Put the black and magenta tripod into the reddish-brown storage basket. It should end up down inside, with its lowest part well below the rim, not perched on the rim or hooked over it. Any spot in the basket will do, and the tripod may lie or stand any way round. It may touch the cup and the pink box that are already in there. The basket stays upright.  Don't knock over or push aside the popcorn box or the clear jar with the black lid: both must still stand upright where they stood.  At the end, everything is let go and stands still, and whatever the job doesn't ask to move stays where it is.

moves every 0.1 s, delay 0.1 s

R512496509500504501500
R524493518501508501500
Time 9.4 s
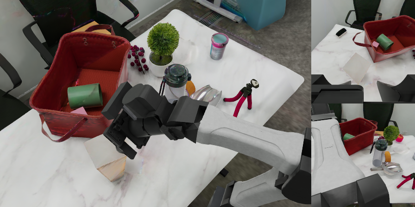C554 R481674345433568529541502591074

R529492521501510501500
R535496521500511500500
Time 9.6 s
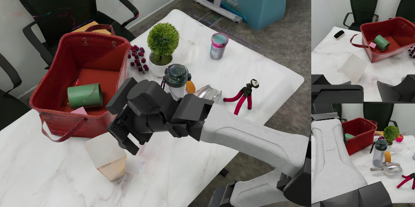C554 R484671349432566533546503589074

R538503519499511498500
R542508520498512496500
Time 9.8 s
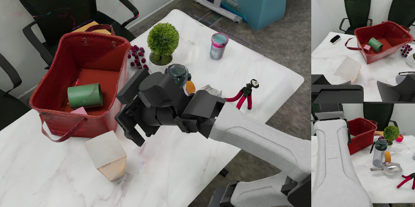C554 R489667353432562540552503585074

R533514511496507495500
R534521509495507494500
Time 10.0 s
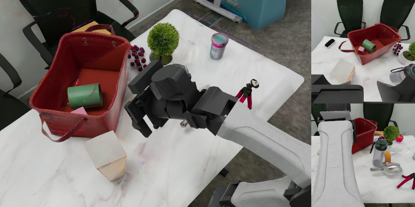C554 R494664358434559547559503581074

R536525509495508493500
R543526513495510494500
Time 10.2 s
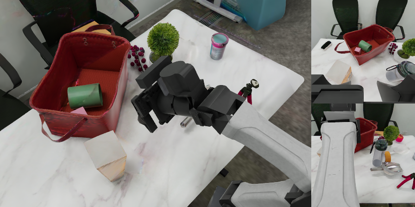C554 R498663361436558550563503577074

R533523507495507494500
R532522506495507495500
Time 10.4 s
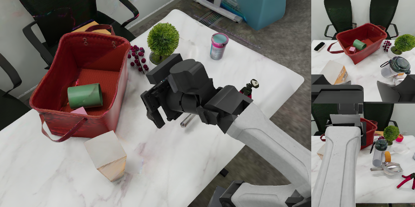C554 R505664365441558556570502572074

R533524507495507495500
R540526511495510496500
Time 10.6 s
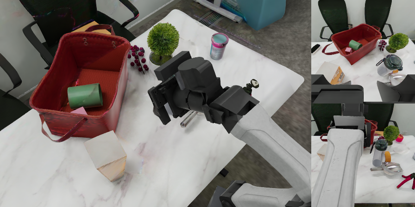C554 R509664367443557559573502568074

R531524507495507496500
R528522506495507497500
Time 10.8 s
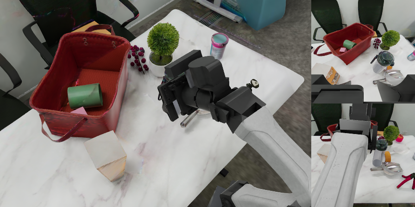C554 R516665371449558564579502561074

R530522507496508498500
R536524511496510498500
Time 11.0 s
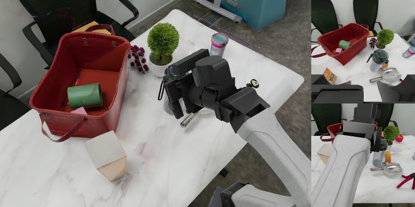C554 R520666372452557566582502557074

R541523513497512498500
R538520513498511499500
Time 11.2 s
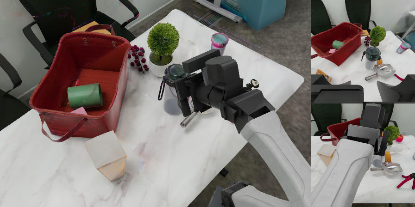C554 R527667375459558570587502549074

R536519513499511500500
R537519512499511500500
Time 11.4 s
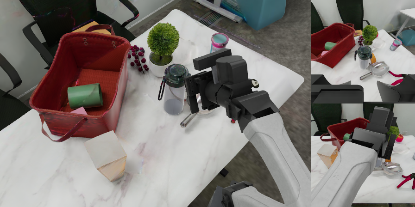C554 R535668378465557574591502541074

R537519512500511500500
R537519511500511500500
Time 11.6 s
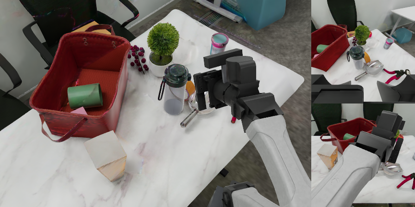C554 R541669380472556578594502533074

R537519510500511500500
R538519510500511500500
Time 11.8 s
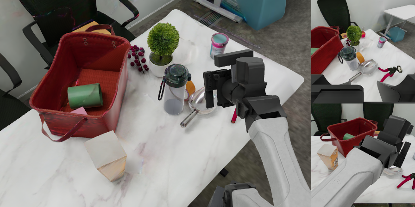C554 R548670383479555581597502524074

R539519510500511500500
R525518506499506500500
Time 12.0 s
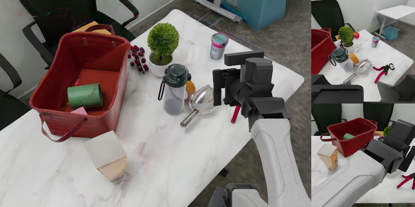C554 R556671384486554583599502515074

R525518505499505500500
R527520505499506500500
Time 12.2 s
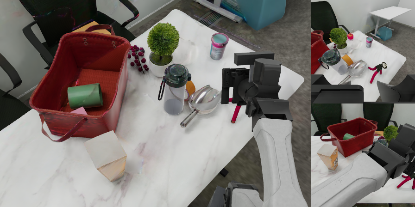C554 R561672386491552585600502509074

R532522505499508501500
R528522505498507501500
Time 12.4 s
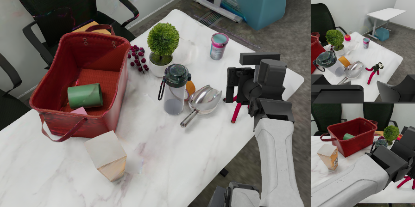C554 R566672386496551586600502504074

R521521505498504501500
R516521504497502501500
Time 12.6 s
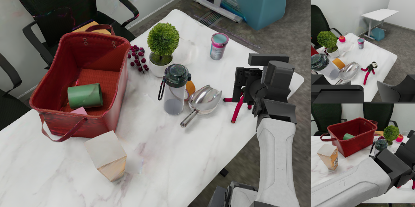C554 R572672387501549587600502497074

R514522502497502501500
R511522501496501501500
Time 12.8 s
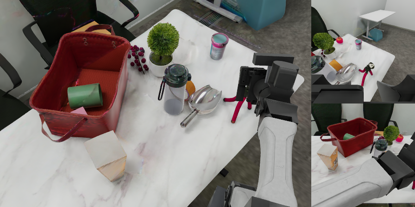C554 R575673388504548588600502494074

R509522501496501501500
R507522501496500501500
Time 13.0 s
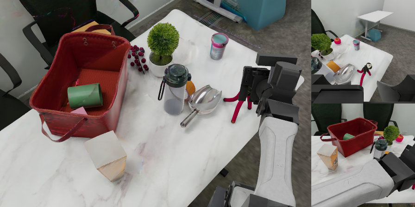C554 R577673388506547588600502492074

R507523501496500501500
R507523500495500501500
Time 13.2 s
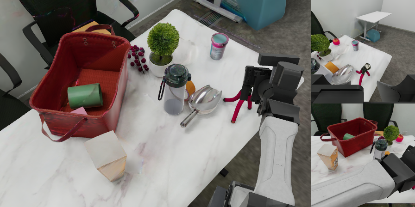C554 R578673388508547588600502491074

R507523500495500502500
R504522500495500502500
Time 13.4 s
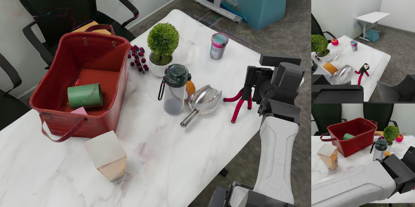C554 R580673389509546588599501489074

R501522499495499502500
R499522499495498502500
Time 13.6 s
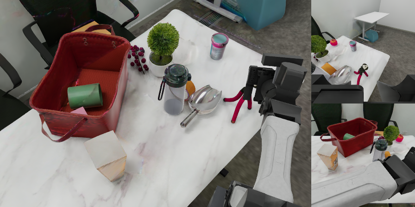C554 R581673389510546588599501488074

R499523499494498502500
R498522498494498502500
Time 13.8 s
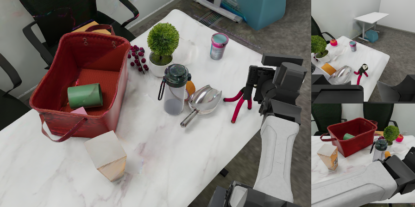C554 R581673389510546588599501488074

R498522498494498502500
R498519498495498502500
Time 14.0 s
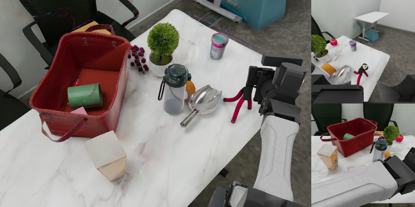C554 R581675389509547588599502489074

R499512498497499501500
R499505499
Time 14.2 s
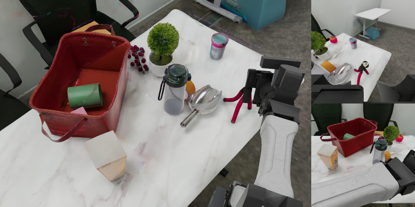C554 R581678389508550586599503489074

hold
hold
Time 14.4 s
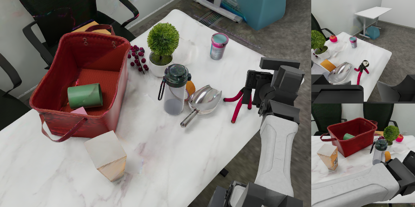C554 R581679388508550586599503489074

hold
R503508512
R506516524
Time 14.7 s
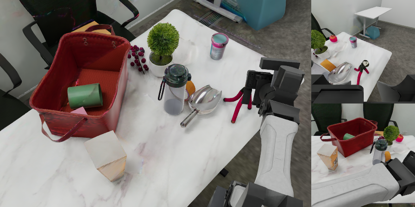C554 R581679389508550586599503489074

R507521529
R508522532
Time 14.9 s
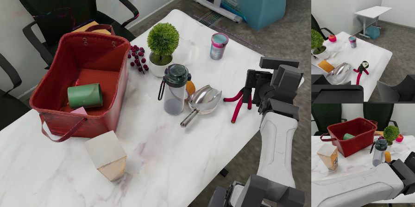C554 R582683392507552585599503489074

R507516534503501499500
R506511535504501498500
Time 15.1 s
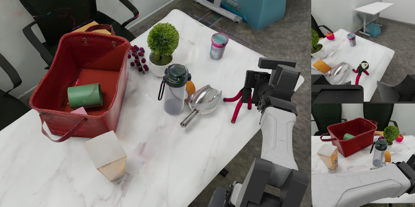C554 R583688396506554584599504490074

R505504526504502498500
R505502522504502498500
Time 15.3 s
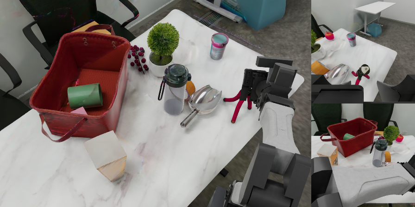C554 R583691400505554584600504492074

R505500520504503498500
R505503520503503499500
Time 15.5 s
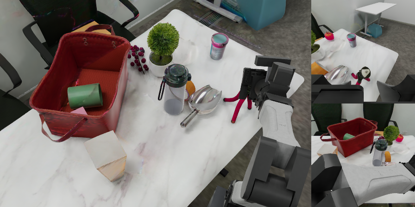C554 R583692403505552585600503492074

R505503518502503499500
R505500516502503499500
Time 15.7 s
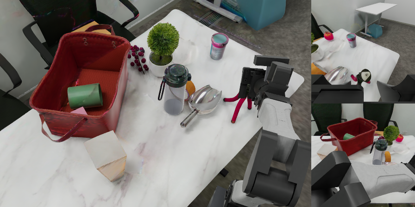C554 R584694405504553585600503493074

R505497515503504499500
R504495515503504499500
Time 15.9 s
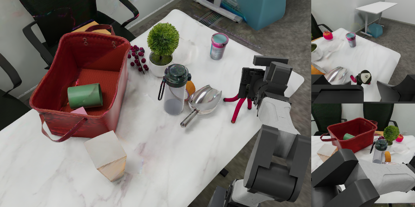C554 R584696407504553585600503493074

R505494515503504499500
R505495515503504499500
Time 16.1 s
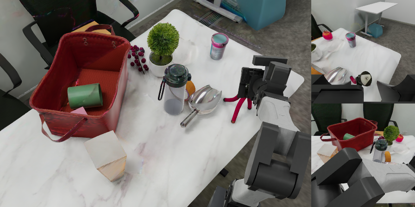C554 R584697408504553585600503493074

R505494514503504499500
R505491513503504499500
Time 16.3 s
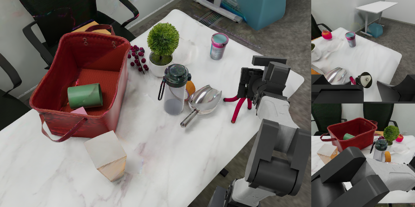C554 R584698408504553585600503493074

R504489511503504499500
R504488510503504499500
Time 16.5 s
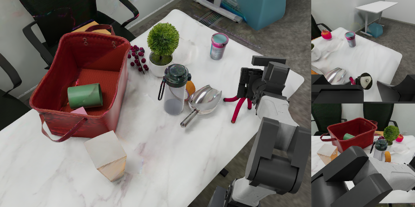C554 R584699409504553585600503493074

R504487510503504499500
R504487510503503499500
R504487509503503499500
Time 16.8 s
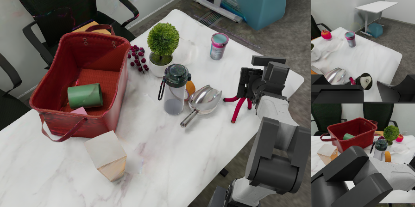C554 R584699409505553585600503493074

R504489508503503499460
R503494504502502500460
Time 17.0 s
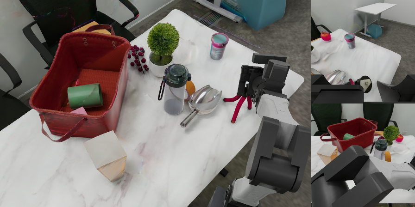C554 R585697411506552585600503491067

R501499502501502500460
R501500500500501500461
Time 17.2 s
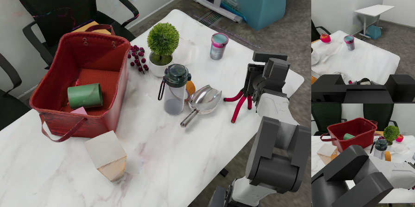C554 R585696411507550586599503490038

R500501500500500500464
R500501500500500500464
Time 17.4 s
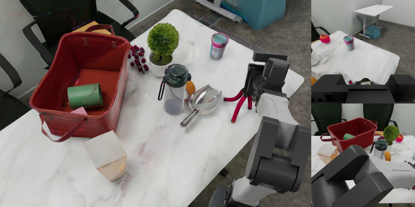C554 R585696412508550586599503490036

R500500500500500500464
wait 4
R498485500500495500490
R495469501500490500490
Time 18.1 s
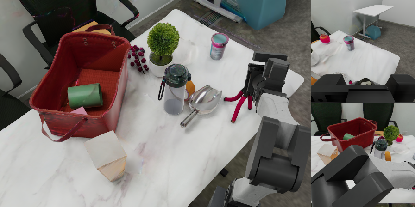C554 R585696412508550586599503490036

R492448501500483500490
R486436499499477500490
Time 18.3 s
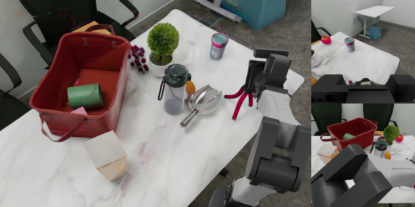C554 R585690413505549587600502492036

R483434493497473501490
R478439488495471501490
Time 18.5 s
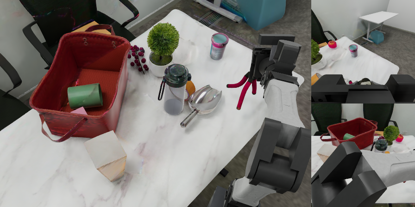C554 R585676416499546589600500501036

R474449486492469503490
R473457484489469503490
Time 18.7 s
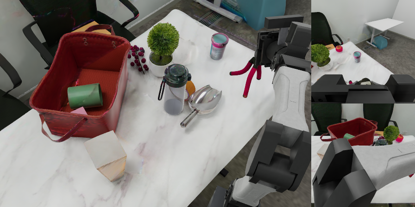C554 R584661418490543590599497513036

R473459482488469504490
R473457480489470504490
